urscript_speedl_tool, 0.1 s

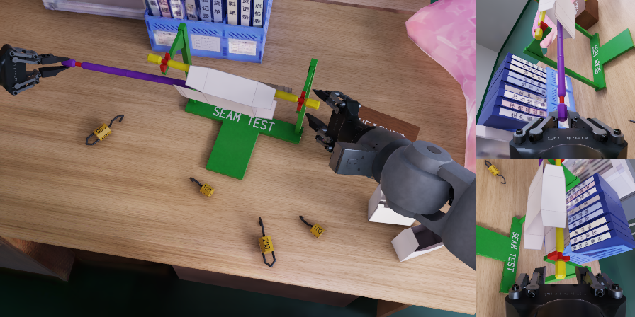R 134 848 462, -37 58 73, 22 -71 67, 44. L -340 895 578, 80 44 42, -12 80 -59, 15. Camera 1163, 0 92 39, 100 0 0

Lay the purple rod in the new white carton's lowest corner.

speedl(in_tool([0.000, 0.000, 0.000, 0.00, 0.00, 0.00]), a=5) # right
rq_move(144) # right
speedl(in_tool([0.028, -0.010, 0.056, -0.06, 0.07, 0.05]), a=5) # left
rq_move(255) # left
